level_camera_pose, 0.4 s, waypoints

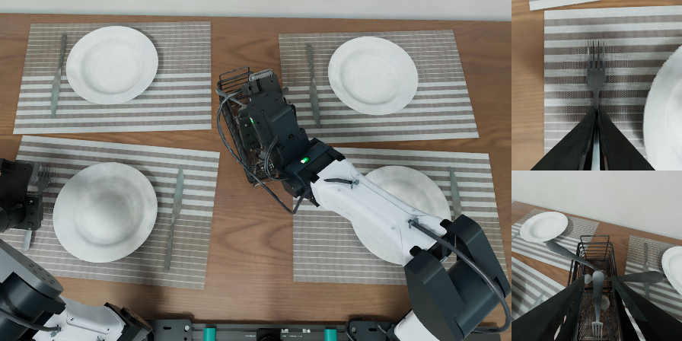R 18 737 391, -27 57 78, 95 0 33, 37. L -437 879 239, 3 89 45, 99 2 -10, 6. Camera 907, 2 94 34, 100 -2 0
R504684348473557578595500533037 L391720310503589545599502490006

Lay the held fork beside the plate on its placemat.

R504684348473557578595500533038 L391721310504590544599501489000
